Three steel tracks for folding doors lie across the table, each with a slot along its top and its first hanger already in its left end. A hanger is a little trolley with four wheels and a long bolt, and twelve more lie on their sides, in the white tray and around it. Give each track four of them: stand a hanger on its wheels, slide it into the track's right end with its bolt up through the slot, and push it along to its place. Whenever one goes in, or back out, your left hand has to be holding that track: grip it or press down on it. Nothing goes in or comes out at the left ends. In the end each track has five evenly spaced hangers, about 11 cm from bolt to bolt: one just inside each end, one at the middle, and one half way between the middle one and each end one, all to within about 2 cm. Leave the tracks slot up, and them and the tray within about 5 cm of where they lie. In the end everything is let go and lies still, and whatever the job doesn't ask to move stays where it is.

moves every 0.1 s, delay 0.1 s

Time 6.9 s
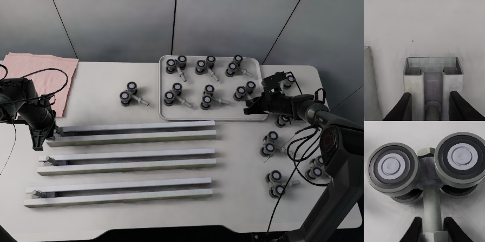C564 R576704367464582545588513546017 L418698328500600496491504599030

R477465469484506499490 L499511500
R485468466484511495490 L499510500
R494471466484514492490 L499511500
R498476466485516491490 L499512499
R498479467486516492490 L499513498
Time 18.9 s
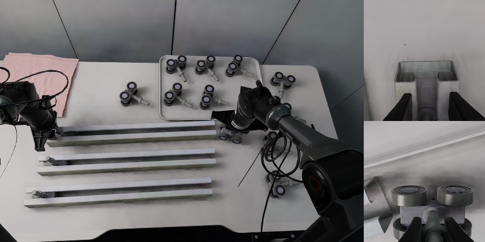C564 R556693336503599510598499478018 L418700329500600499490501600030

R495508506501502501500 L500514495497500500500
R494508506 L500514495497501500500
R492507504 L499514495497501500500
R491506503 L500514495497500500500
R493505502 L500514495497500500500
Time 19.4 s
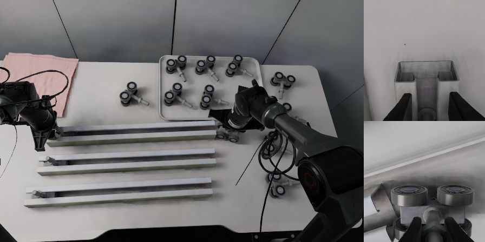C564 R554694337502599511597500476018 L418700329500600499490501600030

R494504502500492500500 L500514495497500500500
R494504501500484499500 L499514495497500500500
R494504502500480499500 L499514495497500500500
R493504502500481500500 L500514495497501500500
R491505501499484500500 L500514495497501500500
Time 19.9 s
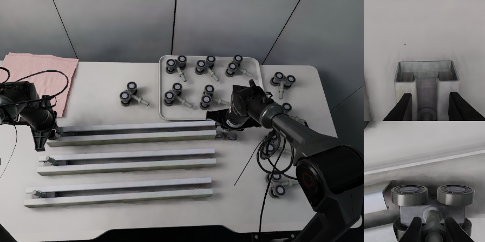C564 R553694338502599512600499493018 L418700329500600499490501600030

R490505501499487500500 L500514495497500500500
R490505500499491501500 L500514495497500499500
R489505500499493501500 L499514495497500500500
R487504500499494501500 L500514495497501500500
R486504501499494501500 L499514495497501500500
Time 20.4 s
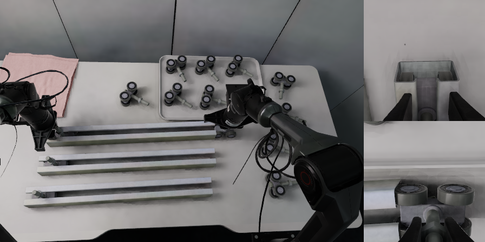C564 R551694339501599512600498506018 L418700329500600499490501600030

R489503500499496501500 L500514495497500500500
R489502501499497501500 L500514495497500500500
R488502501499497501500 L500514495497501499500
R488502502499497501500 L499514495497501500500
R488502501 L500514495497501500500
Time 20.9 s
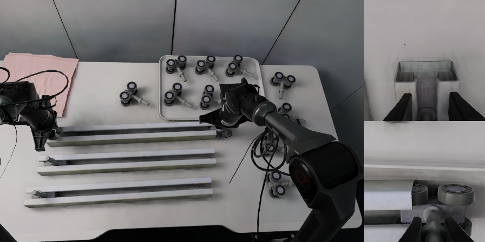C564 R547695339500599511599498510018 L418700329500600499490501600030

R488502501 L499514495497500500500
R489502500 L500514495497500500500
R489502500 L500514495497501500500
R489502500 L500514495497501499500
R490502500 L500514495497501500500
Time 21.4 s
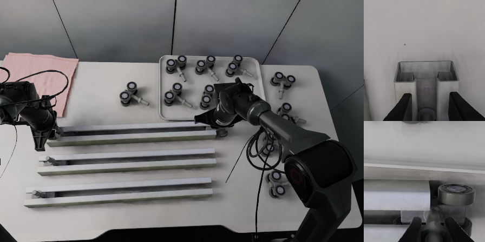C564 R543695339500599511599498513018 L418700329500600499490501600030

R490502500 L500514495497500500500
R489502500 L499514495497500500500
R491502500 L500514495497501500500
R490502500 L500514494497501500500
R490503500 L500514494497501500500
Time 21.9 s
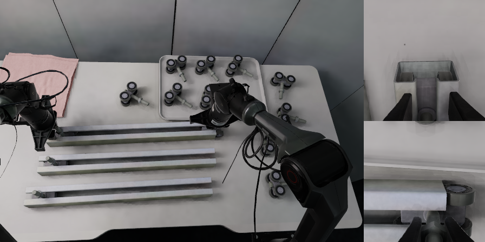C564 R540695339500599511599499512018 L418700329500600499490501600030

R491503500 L500514495497500499500
R494502500 L500514495497501500500
R496503500 L500514495497501500500
R498503500 L499514494497501500500
R498502500 L500514494497501500500
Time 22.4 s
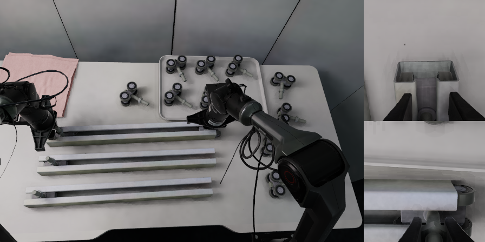C564 R538695339500599511599499512018 L418700329500600499490501600030

R498502500 L500514495497501499500
R498502500 L500514495497501499500
R498502501 L500514495497500500500
R499502500 L499514494497500500500
L499514494497501500500
L500514495497501500500
L500514495497501500500
R494501500502500501514 L500514494497501499500
R487500500 L500514494497501500500
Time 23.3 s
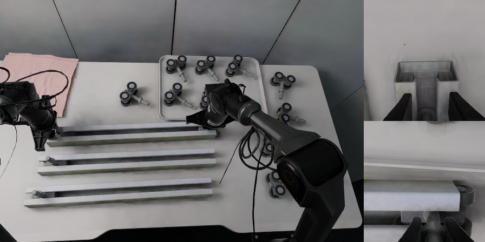C564 R538695339500599511599499512024 L418700329500600499490501600030

R475500498504498501496 L500514495497500500500
R468501496506497500491 L499514495497500500500
R461503496507496500500 L500514495497501500500
R458504496507496500500 L500514494497501499500
R457505496507497500500 L500514494497501499500
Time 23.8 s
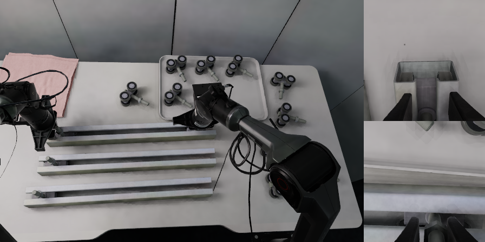C564 R524693338497598521599500515022 L418700329500600499490501600030

R458506496507497500500 L500514495497501500500
R458506496507497500500 L499514495497500500500
R458507496507496500500 L499514494497500500500
R458507496507496500500 L500514494497501500500
R458507496507496500500 L500514495497501500500
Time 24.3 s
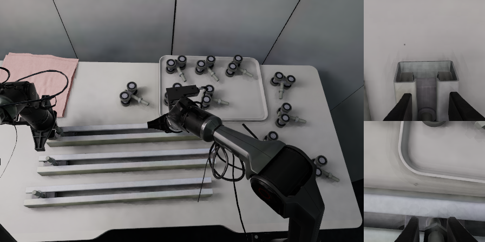C564 R506693337494595531598500520022 L418700330500600499490501600030

R458507496507496500500 L500514495497501499500
R458506496507496500500 L500514494497501499500
R458506495507496500500 L500514494497500500500
R458507495507497500500 L499514494497501500500
R459508495507497499500 L499514495497501500500
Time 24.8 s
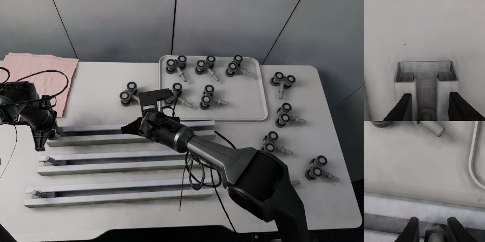C564 R487692336489590542597501525022 L418700330500600499490501600030

R460508495507497499500 L500514494497501500500
R461508495507496499500 L500514494497500500500
R462507495507496499500 L500514495497500500500
R462508495507497499500 L500514494497501499500
R461508495507497499500 L500514494497501499500
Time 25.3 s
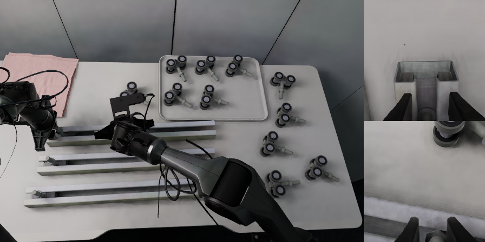C564 R468692335483584551596501530022 L418700330500600499490501600030

R465509494506497498500 L500514494497501500500
R469509494506497498500 L499514494497501500500
R477510495504498498500 L499514494497500500500
R482510496504498498500 L500514495497500500500
R486510496503498497500 L500514494497501500500
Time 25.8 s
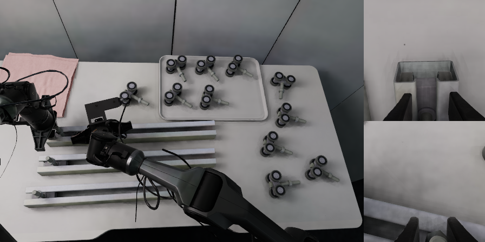C564 R454692334479579558594501533022 L418700330500600499490501600030

R489509497502499497500 L500514494497501499500
R493508496501499496500 L500514494497501499500
R497507496501498496500 L500514495497501500500
R501497493500498496500 L499514495497500500500
R502487490500499497500 L499514494497500500500
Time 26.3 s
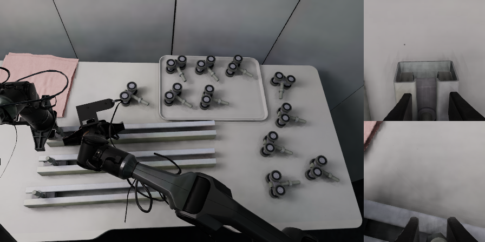C564 R450692334479577560594500533022 L418700330500600499490501600030

R507475489500498497508 L500514494497501500500
R510465491500497498508 L500514494497501499500
R523473499500494497500 L500514494497501499500
R535488507499492496500 L500514495497500500500
R543504515498492494500 L499514494497501500500
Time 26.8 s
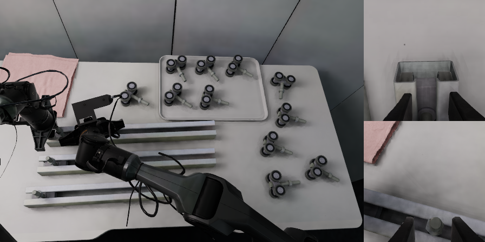C564 R454679330475577558592500539029 L418700330500600499490501600030

R546512520496492493500 L499514494497501500500
R545515521494493491500 L500514495497501500500
R543516520493493490500 L500514494497500500500
R542517519492493490500 L500514494497500499500
R543517518492492490500 L500514494497501499500
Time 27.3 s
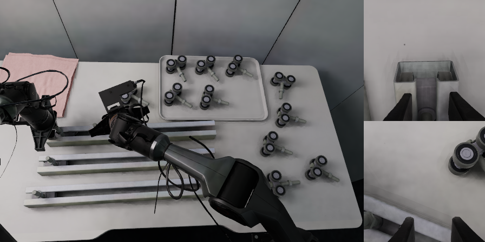C564 R471682339478584550588495548029 L418700330500600499490501600030

R544516517491491491500 L500514495497501500500
R545516516491491492500 L499514495497500500500
R545514514491490493500 L499514494497500500500
R545514512491490494500 L500514494497501500500
R546513511491489495500 L500514494497501500500
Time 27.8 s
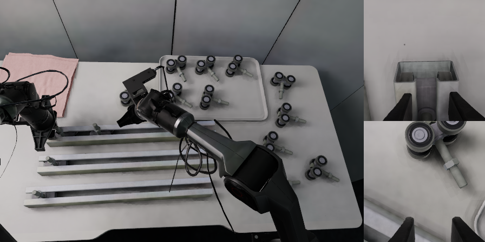C564 R487686346480591537581494558029 L418700330500600499490501600030

R547512510491489497500 L500514495497501499500
R547510508491488498500 L500514495497501499500
R547509507492488500500 L500514494497500500500
R547507505493487501500 L499514494497501500500
R547506504494487503500 L499514494497501500500
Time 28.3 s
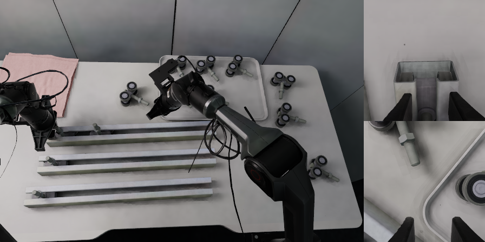C564 R505687352475593525571500570029 L418700330500600499490501600030

R546504503496487505500 L500514494497501500500
R546502503497487506500 L500514495497500500500
R545499504499488507500 L500514495497500499500
R544497504501488508500 L500514494497501499500
R543495503504489509500 L500514494497501500500
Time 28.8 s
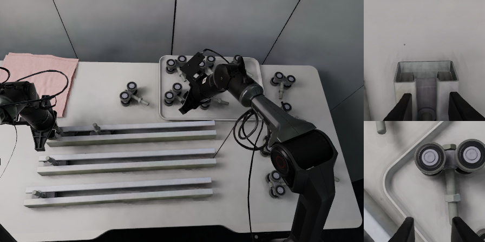C564 R522685357462590519559508581029 L418700330500600499490501600030

R542494502505489509500 L499514494497501500500
R541493503508490509500 L499514495497500500500
R540491504509491509500 L500514494497500500500
R539497504508492507500 L500514494497501500500
R535502503507492506500 L500514495497501499500
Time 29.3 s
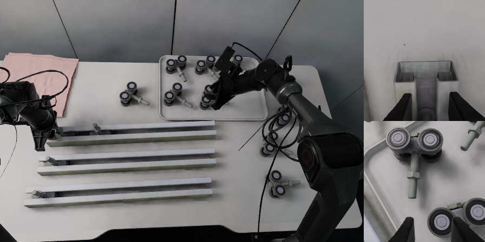C564 R540680363448581526549503587029 L418700330500600499490501600030

R524506499503493504500 L500514494497500499500
R518513497500493502500 L500514494497500500500
R514518496497493501500 L499514494497501500500
R513520497497494501500 L499514494497501500500
R512518497497495501500 L500514495497501500500
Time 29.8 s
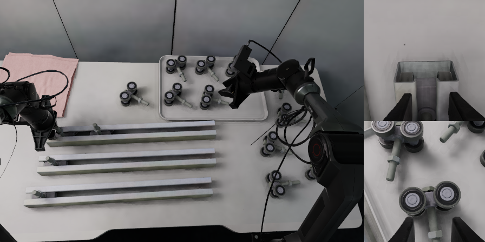C564 R548682365444579526541500591029 L418700330500600499490501600030

R510515497497496501500 L500514495497500500500
R507513497497496502500 L500514494497501499500
R506512496497496502500 L500514494497501499500
R506513496497496502500 L500514494497501500500
R507513495497497502500 L499514495497501500500
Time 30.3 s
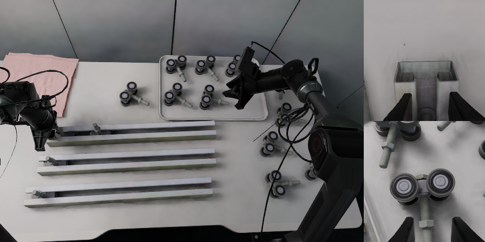C564 R552684366443579523538500593029 L418700330500600499490501600030

R507512495497497501500 L499514494497500500500
R505510495497498501500 L500514494497500500500
R502509495497498502500 L500514495497501500500
R501508494497498501500 L500514494497501499500
R500508493497498501500 L500514494497501499500
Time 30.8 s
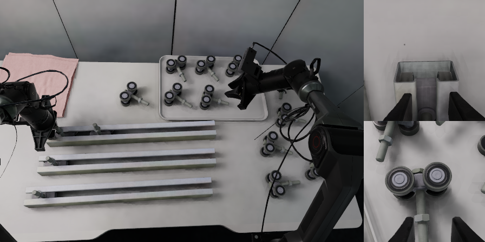C564 R553686367442578523537500593029 L418700330500600499490501600030

R500508494497499501500 L500514495497500500500
R500508494497499501500 L499514494497500500500
R501507494497499501500 L499514494497501500500
R501505495 L500514494497501500500
R500504496 L500514494497501500500
R499502498 L500514494497501499500
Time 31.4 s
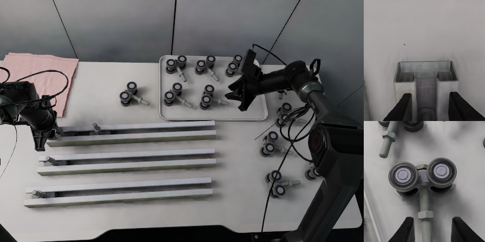C564 R553687365441579520535502593029 L418700330500600499490501600030

L500514494497501499500
L500514495497500500500
L499514494497501500500
R496509500500497501500 L499514494497501500500
R492518501500495501500 L500514494497501500500
R488529502500493501500 L500514494497500500500
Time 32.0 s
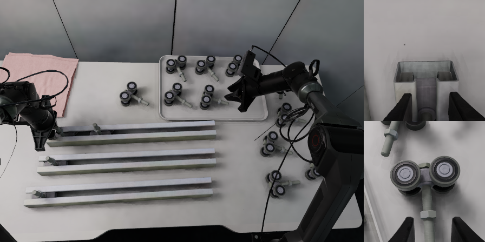C564 R553690365440578518534504594029 L418700330500600499490501600030

R484534504501492500500 L500514494497500499500
R485532506502494500500 L500514494497501499500
R486529508503497499500 L500514494497501500500
R490520509503499499500 L499514494497501500500
R493512508503500499500 L499514494497500500500
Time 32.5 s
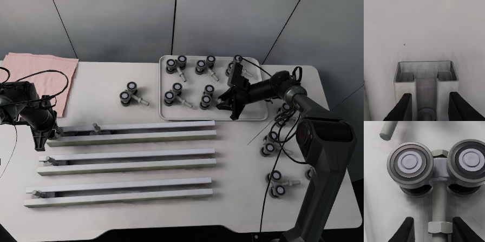C564 R548705364438578512527506596029 L418700330500600499490501600030

R496504507503500499470 L500514495497500500500
R498500507503500499470 L500514495497501500500
R498498506503500499483 L500514494497501499500
R498498506503500499483 L500514494497501499500
R498498505503500499483 L500514494497500500500
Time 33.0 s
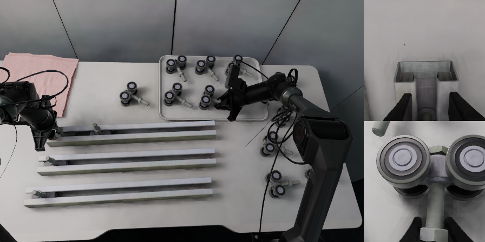C564 R547706365439578513527506596017 L418700330500600499490501600030

R498490505 L499514494497501500500
R498482505 L499514494497501500500
R498474498498504496490 L500514495497501500500
R499467493495507494490 L500514494497500500500
R500464487493513491490 L500514494497500499500
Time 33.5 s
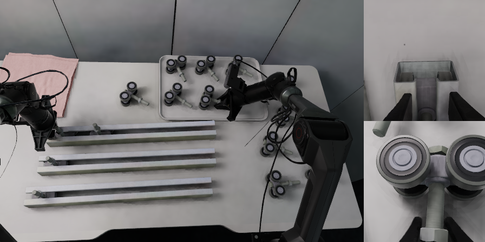C564 R547704364443581512530507595017 L418700330500600499490501600030

R501465483492516489490 L500514494497501499500
R503468481493520488490 L500514495497501500500
R505469482494521487490 L499514494497501500500
R507468484497523488490 L499514494497500500500
R509466487500524488490 L500514495497501500500
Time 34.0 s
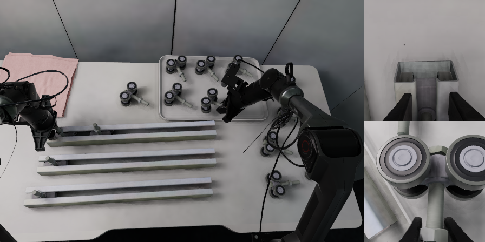C564 R548695353461592511553512584017 L418700330500600499490501600030

R508468485500524490490 L500514494497501500500
R506472483498524493490 L500514494497501499500
R504480480495523495490 L500514494497501499500
R503486477492523496490 L500514494497500500500
R504489474490522496490 L499514494497501500500
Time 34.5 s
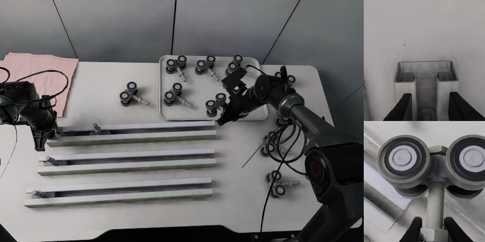C564 R550689344478597511578511562017 L418700330500600499490501600030

R505489472489522495490 L499514494497501500500
R507488473490522494490 L500514495497501500500
R508488474491522492490 L500514494497500500500
R510488475492522491490 L500514494497500499500
R511487475493522490490 L500514494497501499500
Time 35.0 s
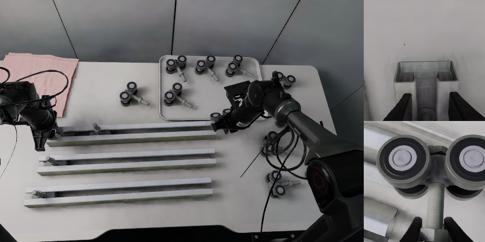C564 R552688331489599497593511534017 L418700330500600499490501600030

R512490477493523491490 L500514494497501500500
R512494478492523492490 L499514494497500500500
R510502480490523494490 L499514494497500500500
R508508484490522496490 L500514494497501500500
R506513488490519497490 L500514494497501500500
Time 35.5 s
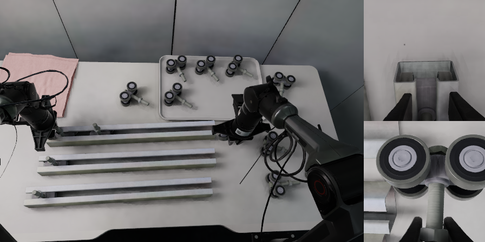C564 R555689322497599486600503504017 L418700330500600499490501600030

R505517490490517498490 L500514495497501499500
R505516494492512498490 L500514494497501499500
R504514497494507498490 L500514494497501500500
R504507499497503498490 L499514494497501500500
R504501501 L499514494497500500500
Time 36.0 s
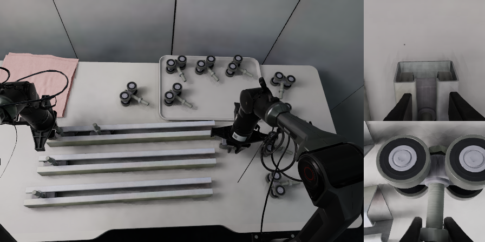C564 R556696319497597476600500491017 L418700330500600499490501600030

R504497505503502498523 L500514495497500500500
R504495509506502498524 L500514494497500500500
R505491517513502497517 L500514494497501500500
R506488522518501497500 L500514495497501499500
R507490518516501497500 L500514494497501499500
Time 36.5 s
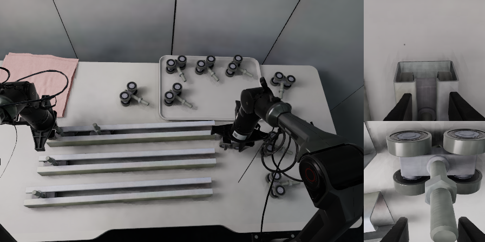C564 R556694322498599485599501489039 L418700330500600499490501600030

R506493516515501497500 L500514494497501500500
R506495514513501496500 L499514494497501500500
R505495513512501496500 L499514494497500500500
R505495513511500497500 L500514495497500500500
R505495511510500498500 L500514494497501500500
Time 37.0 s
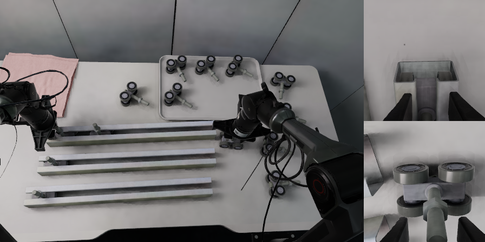C564 R557693328500600501599500489039 L418700330500600499490501600030

R504495510510500498500 L500514494497501499500
R504495510510500498500 L500514495497501499500
R504495509509501498500 L500514495497500500500
R503496507506500498500 L499514494497501500500
R503496504504500498500 L499514494497501500500
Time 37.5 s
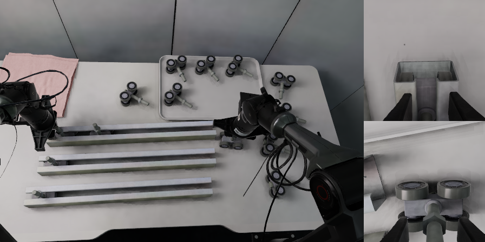C564 R557692331501599511599500489039 L418700330500600499490501600030

R503497502 L500514494497501500500
R503497502 L500514495497500500500
R503497502 L500514494497500499500
R503497501 L500514494497501499500
R502497501 L500514494497501500500
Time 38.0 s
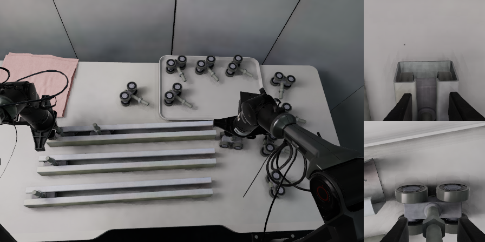C564 R558692331502599513599499489039 L418700330500600499490501600030

R501498501 L499514494497501500500
L499514494497500500500
L500514494497500500500
L500514495497501500500
R500507499500500500491 L500514494497501499500
R500513498500499500491 L500514494497501499500
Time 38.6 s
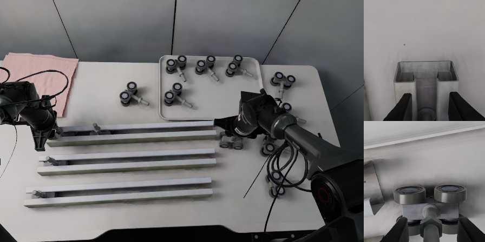C564 R558692331503599514599499489035 L418700330500600499490501600030

R500518497500499500495 L500514495497500500500
R500520496499498500500 L499514494497501500500
R500516497499499500469 L499514494497501500500
R500510498499499500469 L500514494497501500500
R500506499499500500483 L500514494497500500500
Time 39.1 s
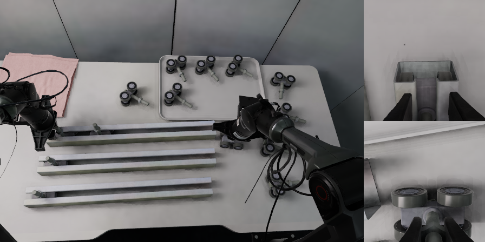C564 R558696331502599515600500490018 L418700330500600499490501600030

R500506498498500500483 L500514494497500500500
R499506498498500500483 L500514494497501499500
R499502501499501500490 L500514494497501499500
R499497505499503500490 L500514494497501500500
R499495510499506500490 L499514494497501500500
R499494512499507500490 L499514494497500500500
R499494512500507501490 L500514495497500500500
R499493512500506500490 L500514494497501500500
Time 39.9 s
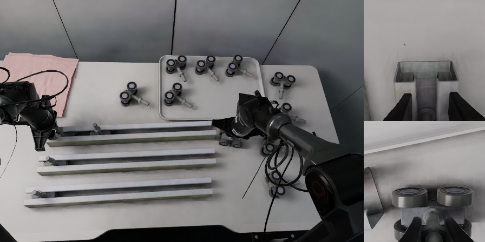C564 R557696333503599514599499485018 L418700330500600499490501600030

R500492512501505500490 L500514494497501500500
R500492511501505500490 L500514495497501499500
R500492512501504500490 L500514494497500499500
R500491513501503500490 L500514494497500500500
R500491511 L499514494497501500500
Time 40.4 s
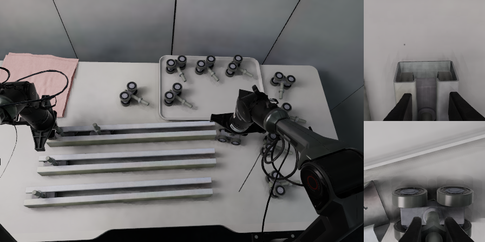C564 R556696336504599513598499480018 L418700330500600499490501600030

R501492507 L499514494497501500500
R502492505 L500514494497501500500
R502492505 L500514494497500500500
R502492505 L500514494497501499500
R502492505 L500514494497501500500
R501492505 L500514494497501500500
R501494504 L499514494497500500500
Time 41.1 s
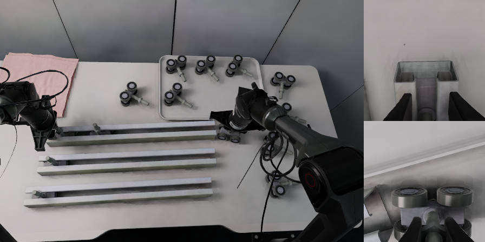C564 R556695337504599513598499479018 L418700330500600499490501600030

R501496502 L500514494497501500500
R501497501 L500514494497501500500
R500498501 L500514494497501499500
R500498501 L500514494497501499500
R500498501 L500514494497500500500
R500498501 L499514494497501500500
L499514494497501500500
L500514495497501500500
